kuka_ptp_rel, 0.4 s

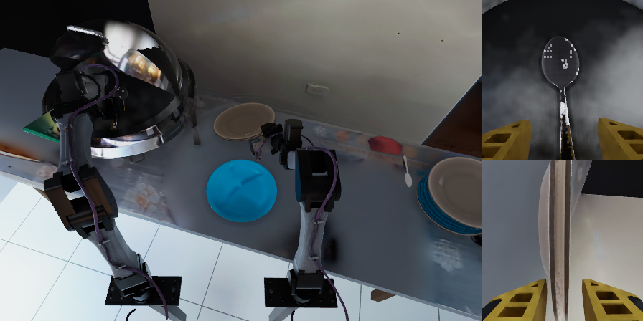R joints 2 123 69 28 -29 -106, 551 -133 91, 77 51 -38, 29 26 92, 23. L joints 21 106 102 -38 17 12, 496 370 269, 77 -2 -64, 0 -100 3, 48. Camera -166 -40 941, 56 -1 -83, 1 -100 2

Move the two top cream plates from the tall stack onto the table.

R: PTP_REL {A1 1.09, A2 1.77, A3 5.91, A4 -9.75, A5 2.78, A6 -2.08}
R: GRIP(39.4)
L: PTP_REL {A1 -0.34, A2 2.22, A3 1.12, A4 -0.29, A5 -0.87, A6 -0.12}
L: GRIP(47.8)
